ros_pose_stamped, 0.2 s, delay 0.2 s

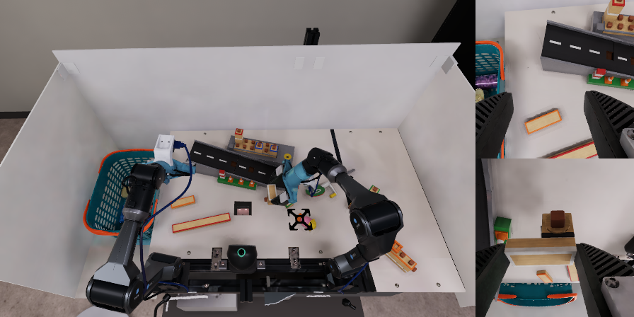R 259 -78 104, -1 51 -86, -100 -4 -1, 63. L 282 253 258, 64 -6 -77, -10 -100 -1, 68. Camera -196 35 1006, 56 2 -83, 0 -100 -2
right_pose: {position: {x: 0.2592, y: -0.0778, z: 0.1044}, orientation: {x: -0.697, y: 0.666, z: 0.190, w: 0.188}}
right_gripper: {position: 0.0631}
left_pose: {position: {x: 0.2820, y: 0.2526, z: 0.2579}, orientation: {x: 0.939, y: -0.047, z: 0.340, w: 0.014}}
left_gripper: {position: 0.0683}

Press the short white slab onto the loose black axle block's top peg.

right_pose: {position: {x: 0.3097, y: -0.1089, z: 0.1184}, orientation: {x: -0.645, y: 0.718, z: 0.172, w: 0.198}}
right_gripper: {position: 0.0220}
left_pose: {position: {x: 0.2817, y: 0.2525, z: 0.2579}, orientation: {x: 0.939, y: -0.047, z: 0.340, w: 0.014}}
left_gripper: {position: 0.0697}
